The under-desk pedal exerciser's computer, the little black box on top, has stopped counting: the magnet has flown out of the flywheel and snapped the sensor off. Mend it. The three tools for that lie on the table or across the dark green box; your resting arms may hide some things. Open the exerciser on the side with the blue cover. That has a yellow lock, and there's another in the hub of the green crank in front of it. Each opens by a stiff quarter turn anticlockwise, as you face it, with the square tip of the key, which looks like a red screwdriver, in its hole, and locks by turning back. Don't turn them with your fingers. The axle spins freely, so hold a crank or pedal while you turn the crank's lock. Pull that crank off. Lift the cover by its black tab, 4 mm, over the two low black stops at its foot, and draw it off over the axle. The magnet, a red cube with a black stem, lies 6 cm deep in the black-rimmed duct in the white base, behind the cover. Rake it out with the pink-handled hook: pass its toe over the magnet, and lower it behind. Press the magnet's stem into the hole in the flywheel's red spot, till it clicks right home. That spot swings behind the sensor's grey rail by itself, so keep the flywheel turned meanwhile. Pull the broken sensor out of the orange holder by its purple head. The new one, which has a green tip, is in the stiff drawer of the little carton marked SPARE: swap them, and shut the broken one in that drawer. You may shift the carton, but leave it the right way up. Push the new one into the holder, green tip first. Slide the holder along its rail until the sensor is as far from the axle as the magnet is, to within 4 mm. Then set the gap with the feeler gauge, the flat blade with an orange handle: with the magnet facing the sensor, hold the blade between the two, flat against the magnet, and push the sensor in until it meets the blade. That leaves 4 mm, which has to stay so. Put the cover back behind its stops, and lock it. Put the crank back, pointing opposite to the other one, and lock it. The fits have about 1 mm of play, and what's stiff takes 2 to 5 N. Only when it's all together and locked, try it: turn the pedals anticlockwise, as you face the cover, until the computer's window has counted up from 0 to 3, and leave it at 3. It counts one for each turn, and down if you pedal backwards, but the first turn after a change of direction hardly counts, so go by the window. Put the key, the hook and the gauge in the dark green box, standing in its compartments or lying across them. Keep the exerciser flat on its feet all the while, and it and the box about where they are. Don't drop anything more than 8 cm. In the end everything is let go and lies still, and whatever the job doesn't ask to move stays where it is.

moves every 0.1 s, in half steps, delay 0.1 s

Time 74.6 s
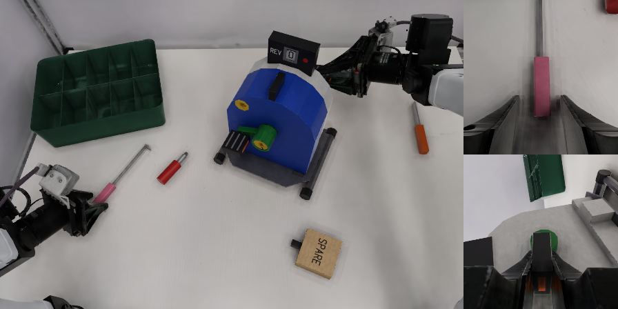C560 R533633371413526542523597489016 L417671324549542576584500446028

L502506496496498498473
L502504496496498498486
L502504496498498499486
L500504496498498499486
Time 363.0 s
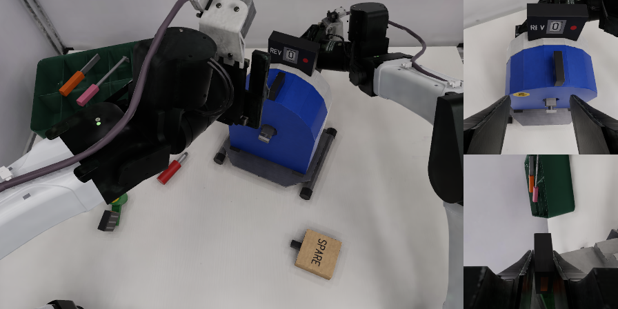C560 R511635383413526542524597490019 L497599338546535582588491454060

R500502500 L433530477481498506500
R500502500 L433532481483498507500
L421538486482494508500
L433526489486494504500
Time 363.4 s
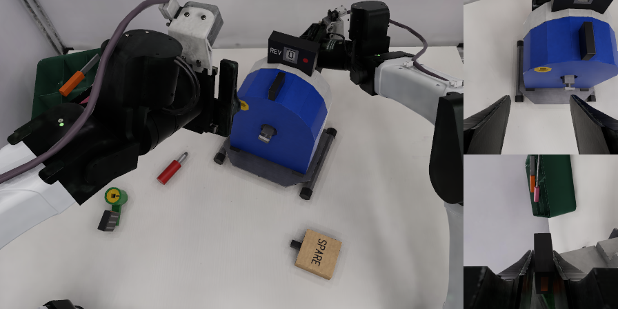C560 R511634383413526542524597489019 L486605337542546579590490458060

R500502500 L436526488488494505500
R500500500 L436528488487494507500
L424538488486492508500
L437528490489494508500
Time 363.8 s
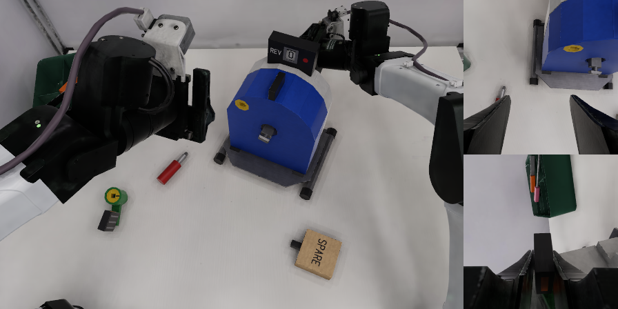C560 R511634382413526542524597489019 L475612337535554577593490464060

L438530489489494508500
L438532489490494510500
R500500500 L426540489487492511500
L438532489490494510500
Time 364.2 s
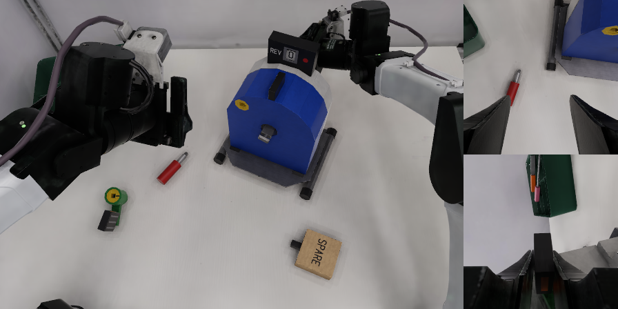C560 R511634382413526542523597489019 L465619337528561574595492471060

L439530487490494510500
L440532485490494510500
L429540484487492511500
L440532485490494510500
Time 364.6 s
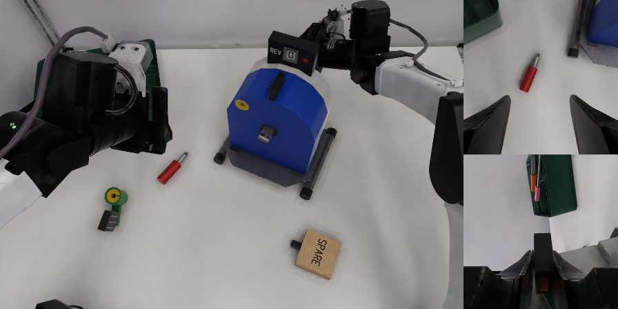C560 R511634382413526542523597489019 L455625336520568570597494478060

L441532483488494509500
L440534481489494508500
L428542477486492508500
L441534479489494508500
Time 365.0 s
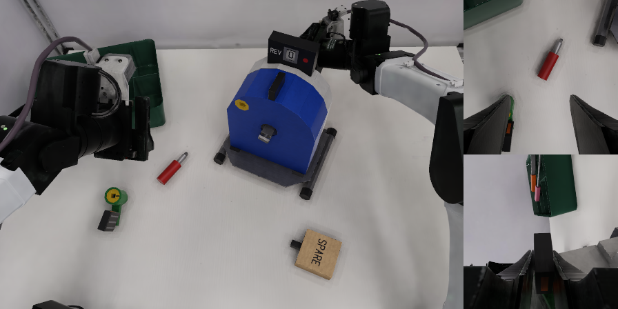C560 R511634382413526542523597489019 L445632334513574566599496485060

L444532476487494507500
L444532476488494505500
L432544474485492506500
L444538476487494507500
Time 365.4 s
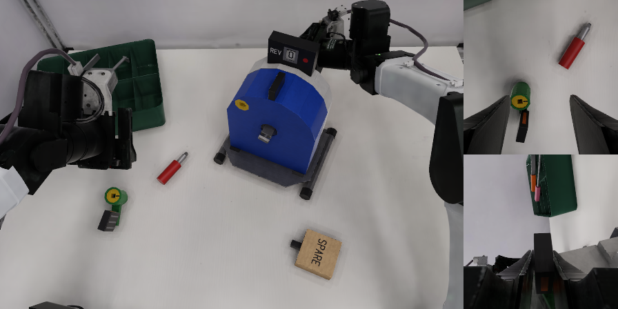C560 R511634382413526542523597489019 L435639332506579560600498493060

L461540479485498506500
L480542482484504505500
L482550483480504503500
L484550484480502503500
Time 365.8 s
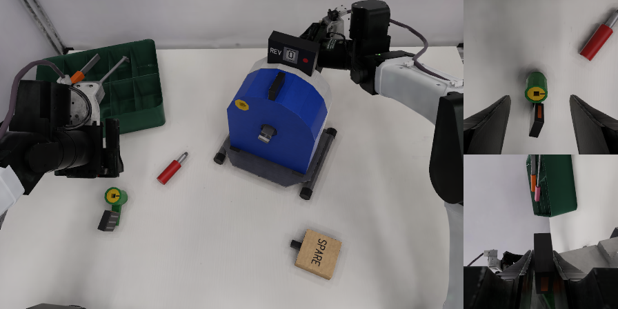C560 R511634382413526542523597489019 L429645330503584554600499496060

L491542488483502502500
L497532489487504502500
L500528491488504500500
L500526491490504501500
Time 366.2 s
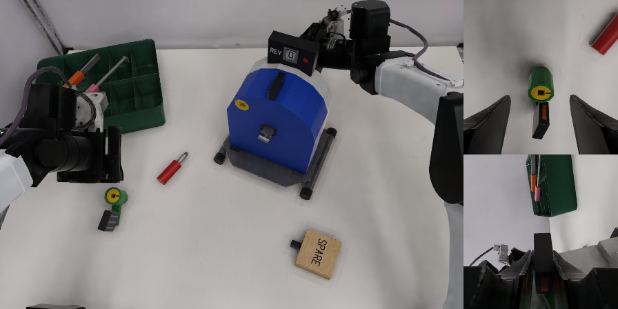C560 R511634382413526542523597489019 L428651328502588547600499497060

L499522493490504501500
L499522493490504501500
L498522495490504501500
L498516495493504501500
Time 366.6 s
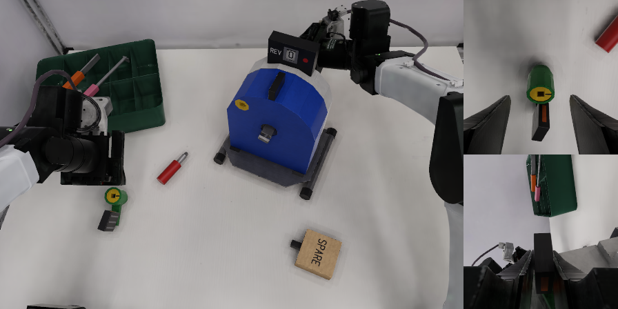C560 R511634382413526542523597489019 L428654328502590543600499497060

L500510496496504500500
hold
hold
hold
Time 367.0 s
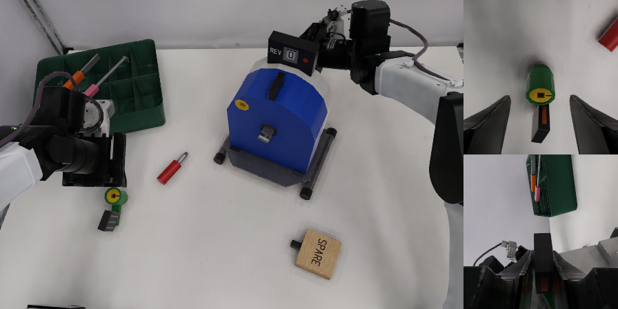C560 R511634382413526542523597489019 L428656328502591542600499497060

L499524493492506502500
L500546487486508504500
L499560481482508504500
L499560481482506504500
L500544491486504501500
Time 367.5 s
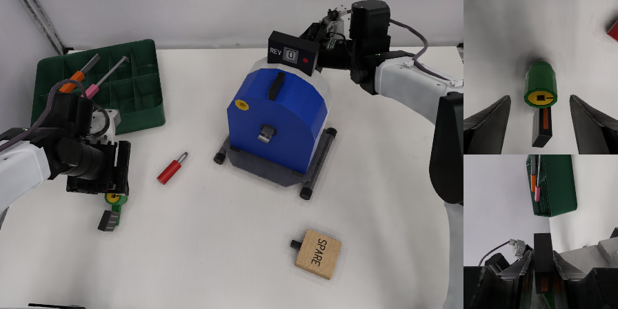C560 R511634382413526542523597489019 L428663324502595532600500494060

L502534496490502501500
L500522500493502501500
L501512503
L501504503
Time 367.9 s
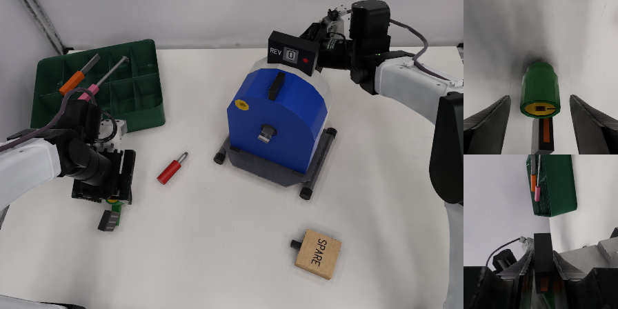C560 R511634382413526542523597489019 L428668323501596526600500493060

L500500504
L500500504
L501502503
hold
hold
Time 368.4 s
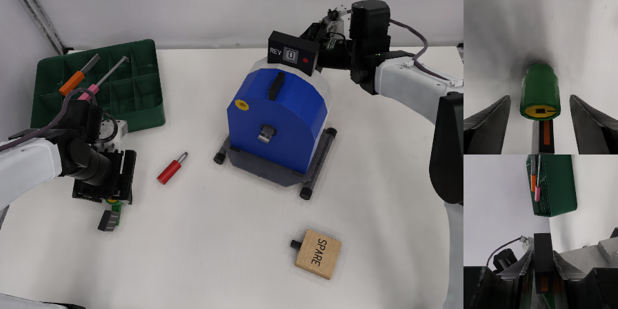C560 R511634382413526542523597489019 L428668324501596527600500493060

hold
L499504497
L499504497497500501460
L501504498497500501460
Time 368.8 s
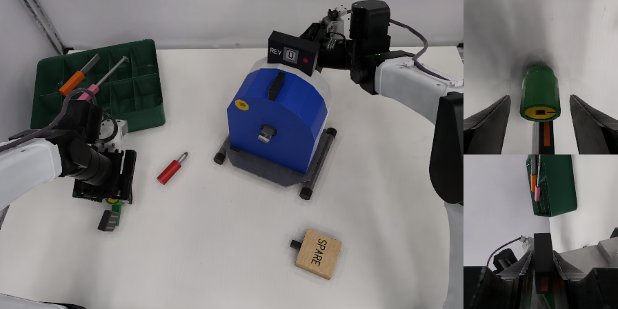C560 R511634382413526542523597489019 L428668324502596527600500493051

L501502498497500501460
L501500498497500501466
L500500500498500499465
L500500500498500499465
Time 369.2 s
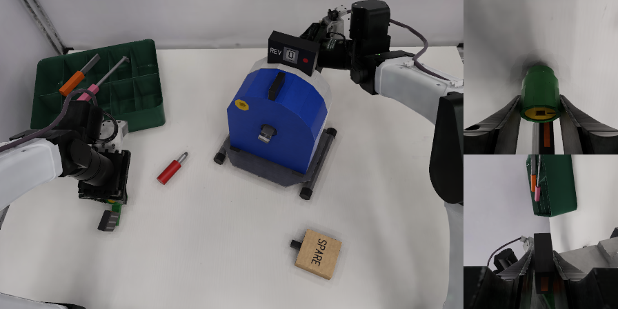C560 R511634382413526542523597489019 L428669324501596527600500493036

L502472508510500499490
L505444516523500496490
L524422522534500491490
L542400528546498486490
L547412523543498485490
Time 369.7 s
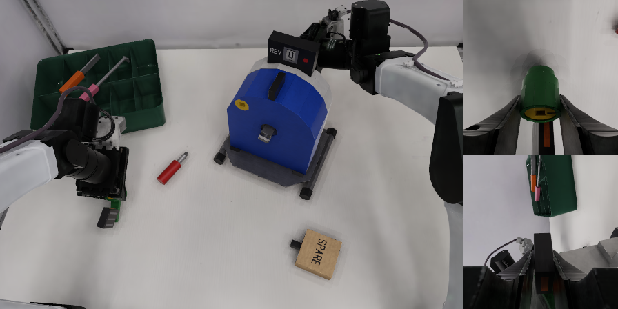C560 R511634382413526542523597489019 L429662326503593537600500493036

L567430516539496478490
L577444513535494474490
L578452511531494472490
L589446517537492466490
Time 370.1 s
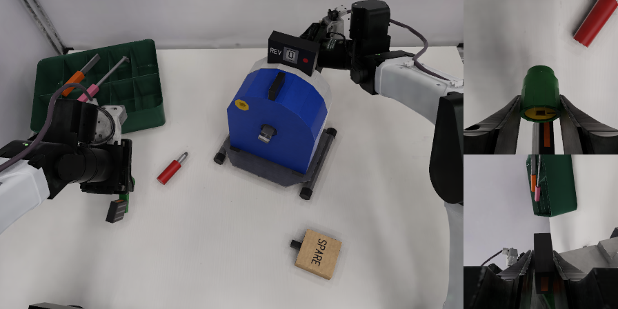C560 R511634382413526542523597489019 L438656325511587548599493491036

L594444524540490460490
L582450525538488464490
L589450526539488458490
L594448529541486454490
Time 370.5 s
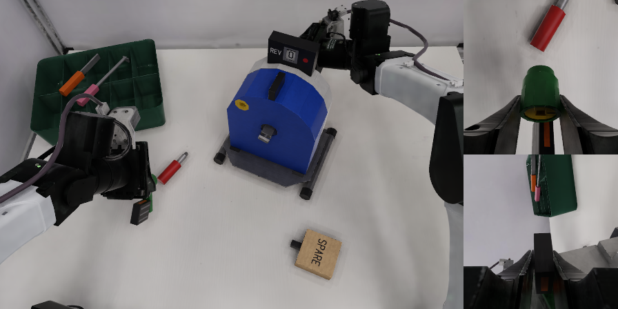C560 R511634382413526542523597489019 L450654324521580557598481490036

L578450529536486458490
L585446528539486453490
L590442531540484447490
L597442523542482441490
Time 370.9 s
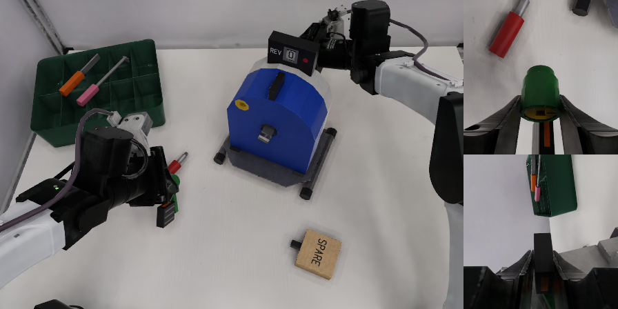C560 R511634382413526542523597489019 L461654323531571564594467491036

L600438521541482438490
L593428521541480433490
L587422525542478432490
L580418521538478430490
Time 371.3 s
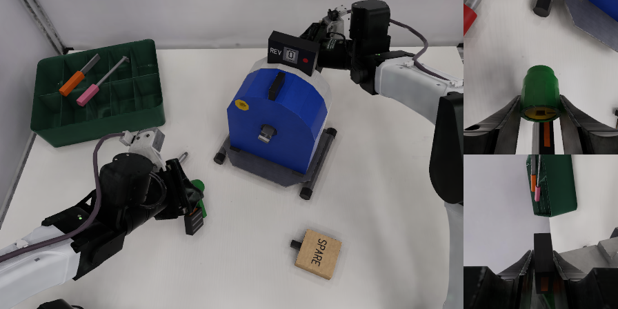C560 R511634382413526542523597489019 L473656320541558570586450490036

L576416519536478431490
L570410513532478429490
L567402511531478426490
L562394507531480423490
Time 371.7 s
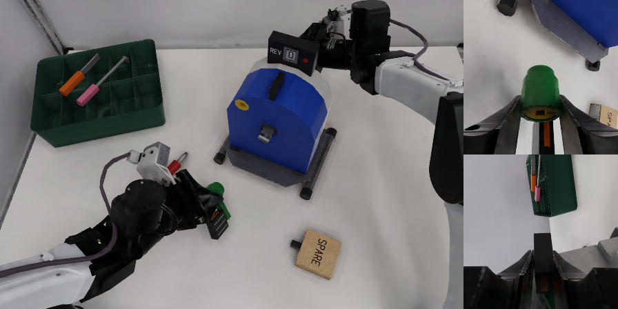C560 R511634382413526542523597489019 L483655317548544576575434490036

L560388508531480423490
L561378506530480421490
L562370507529480418490
L558370523524482419490
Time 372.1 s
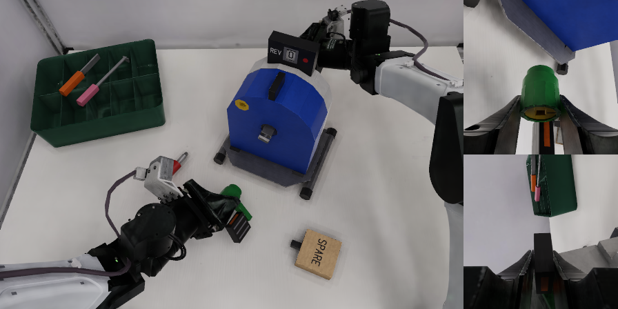C560 R511634382413526542523597489019 L491652314553529580560421489036

L551376537517482423490
L540384544515484431490
L535384549514486437490
L530388546515488444490
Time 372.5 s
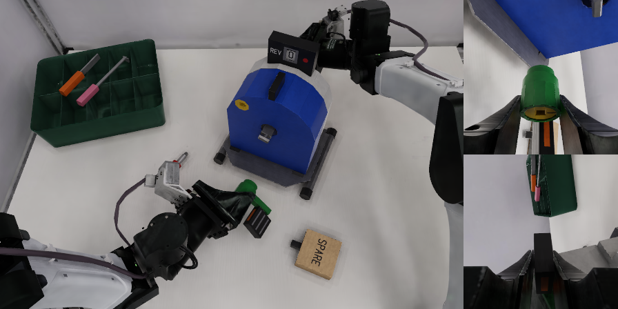C560 R511634382413526542523597489019 L498649316554519582546412491036

L522398544512490449490
L519408540511492456490
L517416536510494460490
L518418533509496462490
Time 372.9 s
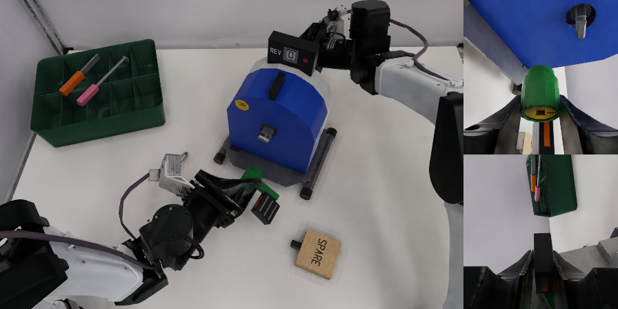C560 R511634382413526542523597489019 L499646321552516584539408493036

L519418531511496463490
L520418527511498463490
L516420520512498466490
L515422515513498468490
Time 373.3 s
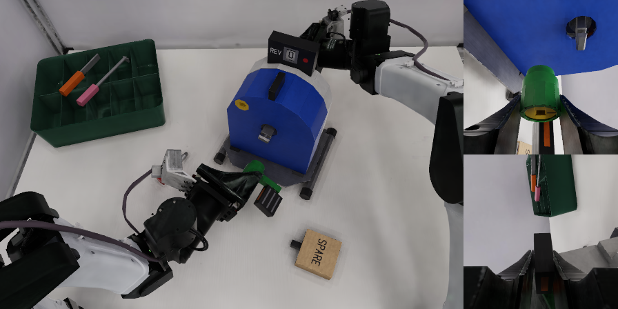C560 R511634382413526542523597489019 L500646323551515585535407495036

L513420514515498469490
L513420514515498469490
L511420513515498469490
L510424510515498472490
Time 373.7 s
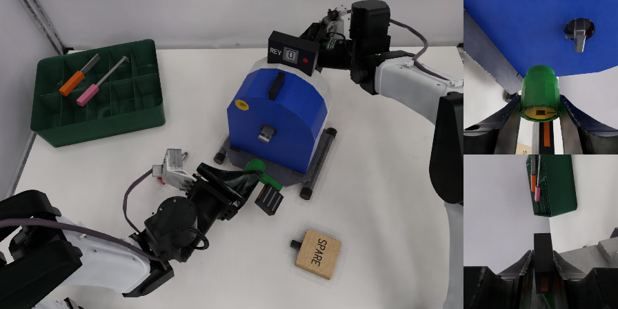C560 R511634382413526542523597489019 L501644324551512585532405495036

L505440507512498479490
L500458504509500487490
L499472502507500492490
L497482501505500496490
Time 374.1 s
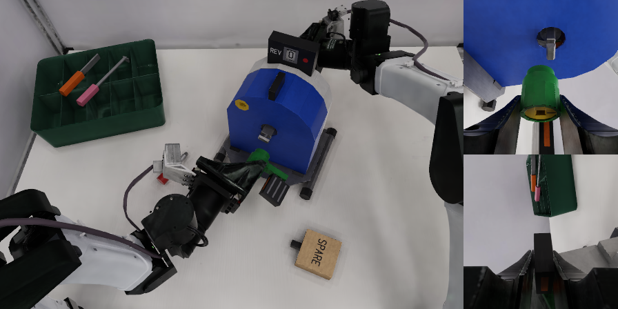C560 R511634382413526542523597489019 L502638325552505586524403491036

L501488498
L501496498
hold
L501506498
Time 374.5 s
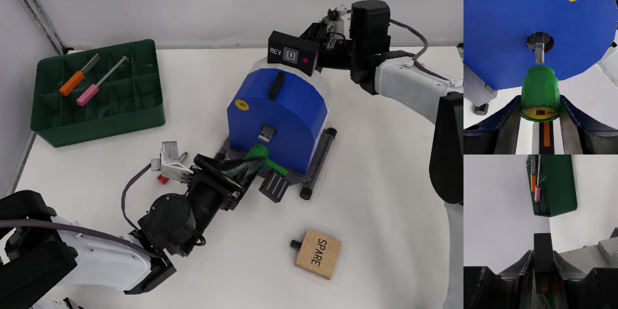C560 R511634382413526542523597489019 L502636325552502586522403489036

L501506498
L501506498
L501506498
L501506498
L501504498
L501506498
L500504500
L500504500
L500504500
L500504500
L500504500
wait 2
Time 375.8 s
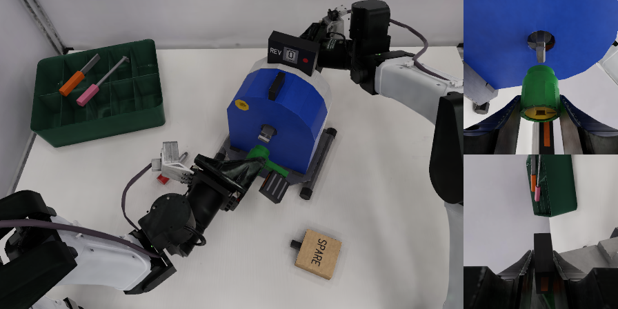C560 R511634382413526542523597489019 L502636325552503585522403490036

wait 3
L499498506500496500490
L498496512
L498496512500494500490
L498494512
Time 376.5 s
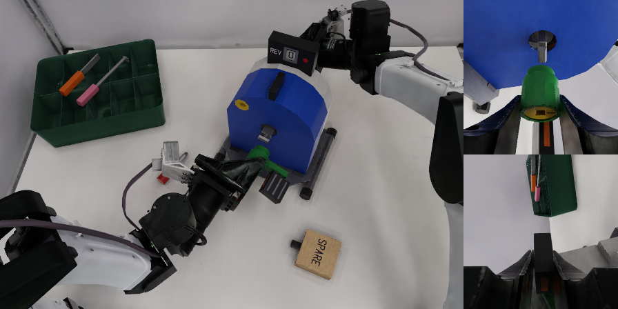C560 R511634382413526542523597489019 L502636326552503585523403490036

L496496511
L495498509
L495498509
L495498509
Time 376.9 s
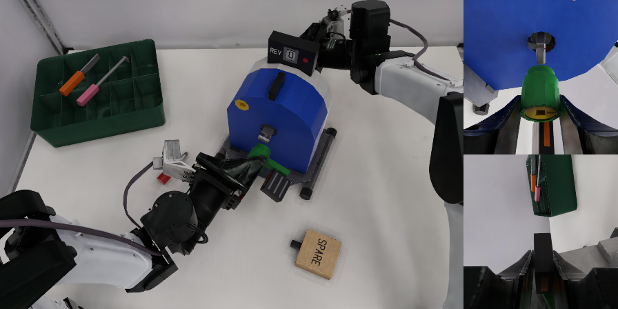C560 R511634382413526542523597489019 L503636326552503585523403490036

L494496511
L495496509
L496498507
L498500504
hold
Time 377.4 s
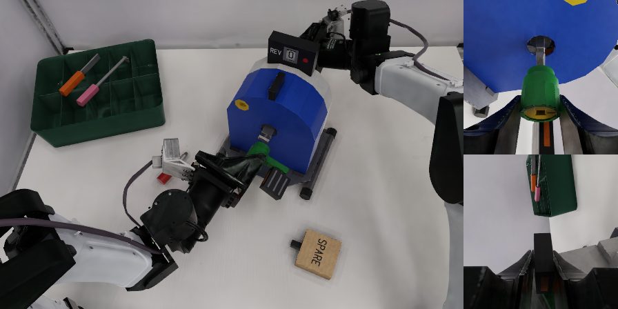C560 R511634382413526542523597489019 L502636327551503586523403490036

hold
L499500506502496501490
L500500509
L501500507
L502504505
L500508504
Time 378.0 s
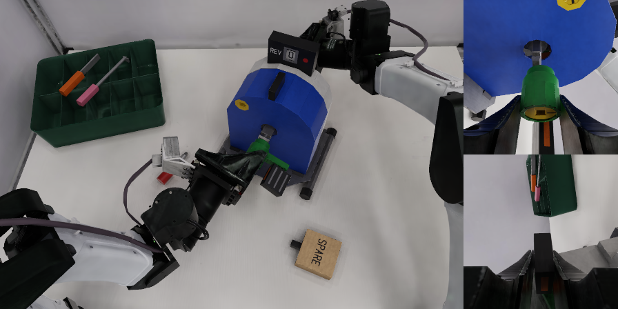C560 R511634382413526542523597489019 L502635328550502587522403489036

L500510504
L500510504
L500510504
L501510503
L503512504
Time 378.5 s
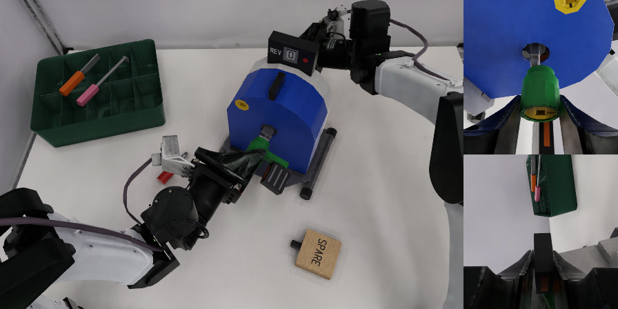C560 R511634382413526542523597489019 L502634328549501587522403489036

L503512504
L504512502
L502510501
L502504501
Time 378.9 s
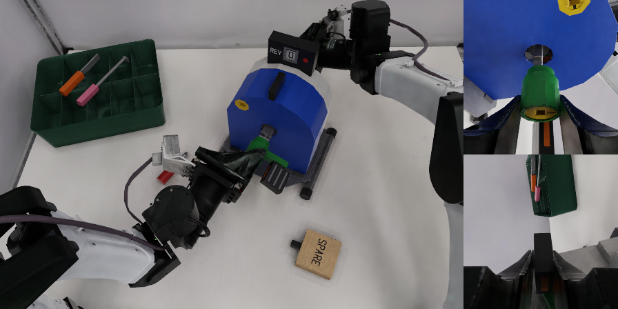C560 R511634382413526542523597489019 L502635329549502587523403490036

L502504501
L501504503
L501504503
hold
L502498501500500500490
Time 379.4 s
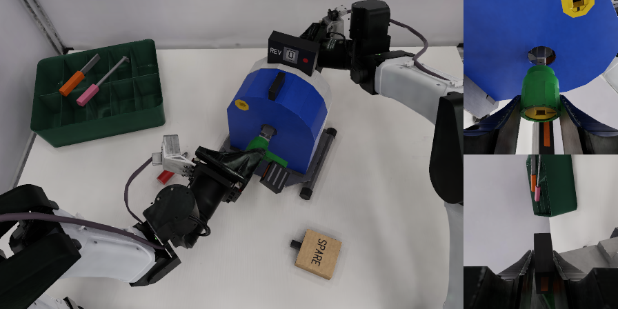C560 R511634382413526542523597489019 L502636330548503587523403490036

L504498500
L504500502
hold
L504504505
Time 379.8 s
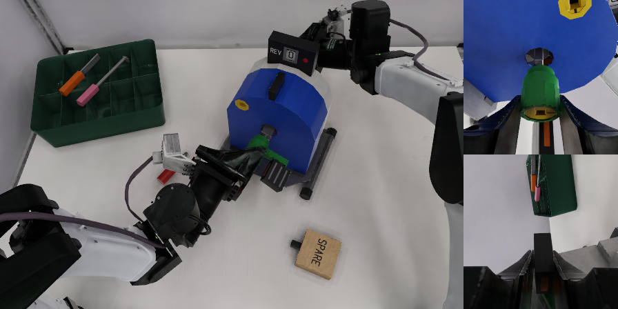C560 R511634382413526542523597489019 L502635330548502587523403490036

L504504509
L507502513
L506502515
L507500515
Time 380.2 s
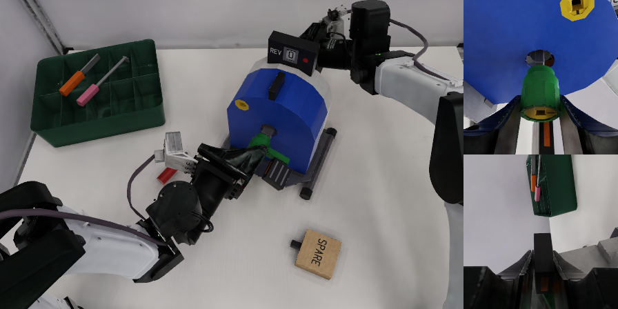C560 R511634382413526542523597489019 L503636331549503587523403490036

L507498517
L507498517
L505498516
L505498516
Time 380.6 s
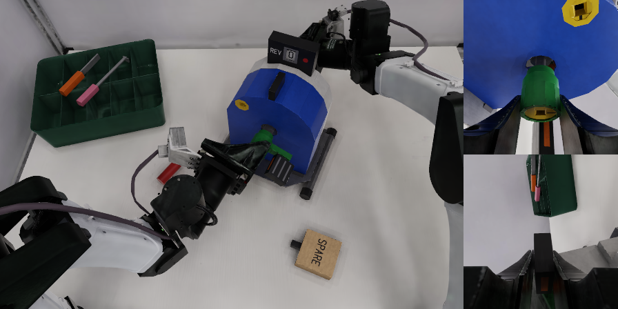C560 R511634382413526542523597489019 L505636334549503587524403490036

L505498516
L505498516
L505498516
L504498518
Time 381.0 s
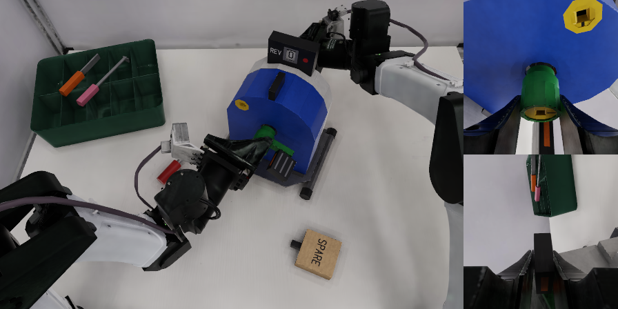C560 R511634382413526542523597489019 L506636336549503587524403490036

L506498519
L506498519
L504498518
L502498513
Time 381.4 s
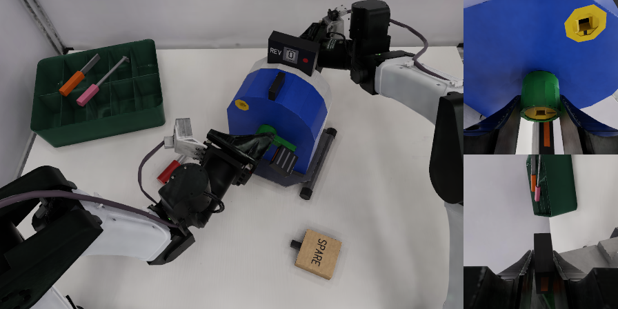C560 R511634382413526542523597489019 L507636338549503587523403490036

L500500500
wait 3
L500500500500500500521
L500500500500500500521
L500500500500500500520
L498506499
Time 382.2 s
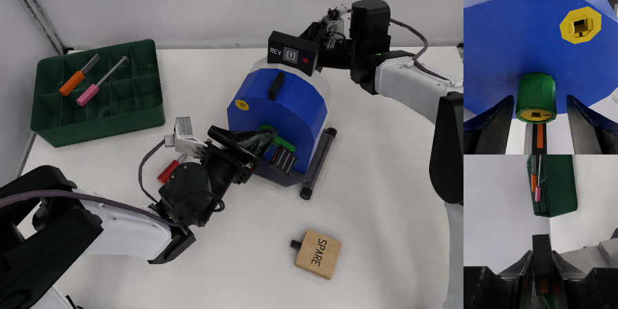C560 R511633383413525542523597490019 L507634338549501587522403489056

R500504496 L496514498
R500504496 L496516498
R501504498 L496514498
R501504498 L484516471
R501504498 L472516443496500503500
R499504497 L473516444
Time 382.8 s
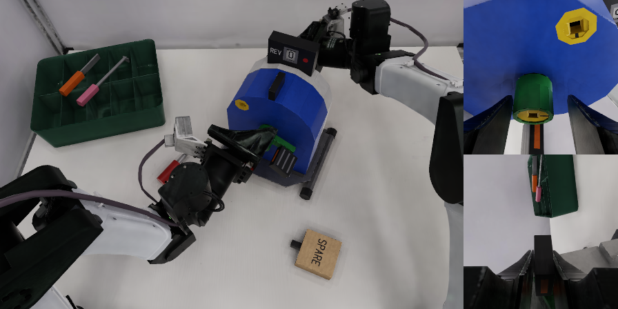C560 R511633383413525542523597490019 L505637336549504587524403491056

R499504497 L464498441504504505493
R501504498 L453492445512506511493
R501504498 L437504456518508526494
R501504498 L434506475524510536500
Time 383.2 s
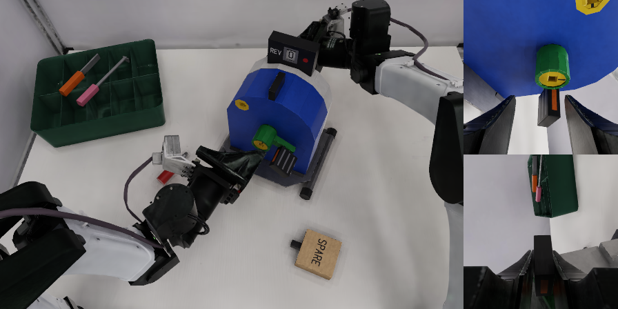C560 R511633383413525542523597490019 L498639327550506586529405490049

R499504497 L441506495529514543500
R501504498 L446516498528516549500
R501504498500500500488 L455524494528520554500
R501502498500500500488 L460530494527522556500
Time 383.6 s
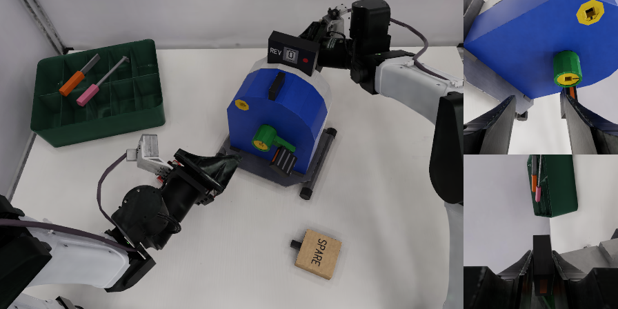C560 R511634383413526542523597489016 L488640330551505586546414478049

R499502497500500500491 L461540497523522558500
R501502498500500500491 L459544500522522560500
R501502498501500498491 L460544503522522560500
L460544503522524560500
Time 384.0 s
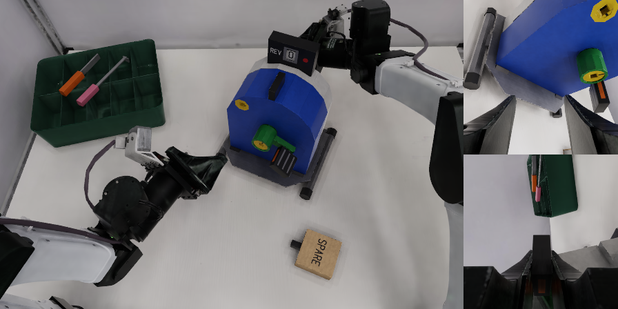C560 R511634383413526542523597489016 L481643333554509584564431466049

L458544506522524560500
L458542509522524560500
L457538513523524558500
L459534516523524558500
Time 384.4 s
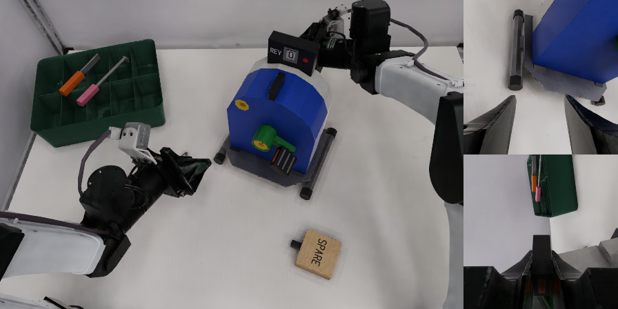C560 R511634383413526542523597489016 L472649336556516581577453457049

L457530520524524556500
L459530521522524555500
L474528511515520543500
L477530505513520539500
